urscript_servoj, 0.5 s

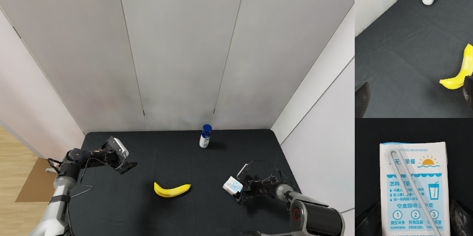R joints -14 86 -25 44 26 -98, 233 -293 36, 26 27 -93, 70 -71 -1, 68. L joints 11 77 -57 -49 61 82, 317 221 254, 43 -58 -69, -78 -62 3, 100. Camera -63 28 948, 64 -3 -76, -3 -100 1
servoj([-0.2514, 1.5006, -0.4286, 0.7734, 0.4623, -1.7044]) # right
rq_move(81) # right
servoj([0.1838, 1.3358, -0.9917, -0.8476, 1.0583, 1.4248]) # left
rq_move(0) # left

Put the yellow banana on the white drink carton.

servoj([-0.3026, 1.3296, -0.5139, 0.5126, 0.6994, -1.4690]) # right
rq_move(0) # right
servoj([0.1854, 1.3564, -0.9847, -0.8194, 1.0280, 1.4341]) # left
